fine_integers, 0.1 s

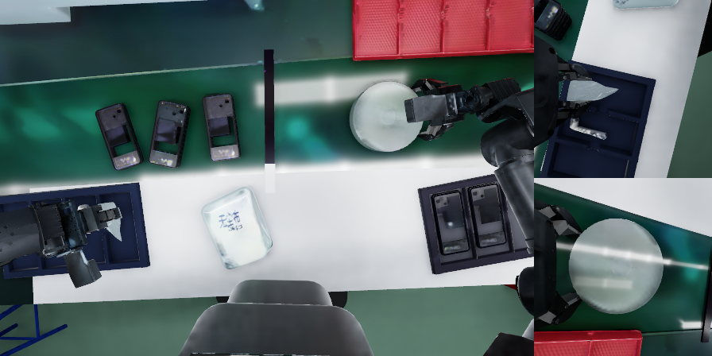R 362 -332 10, -5 28 -96, 98 18 0, 98. L 106 429 55, -7 -3 -100, -32 95 -1, 40. Camera 276 -8 861, -9 5 -99, 0 -100 -5
36224,-33169,1022,-18661,-22319,-2783,9798,10617,42932,5502,4916,-30236,349,4010

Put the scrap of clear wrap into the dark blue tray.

36232,-33182,1024,-18664,-22320,-2780,9570,10435,43042,3906,4773,-30178,196,2976
